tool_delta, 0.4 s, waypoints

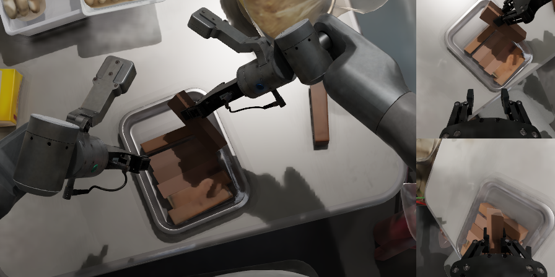R -28 1101 333, -68 72 -13, 49 59 64, 15. L -124 991 225, 26 94 21, 92 -18 -34, 41. Camera 1210, 0 97 25, 100 0 0

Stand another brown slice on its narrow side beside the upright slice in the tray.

R507498515495488474498 L471485479513505510502
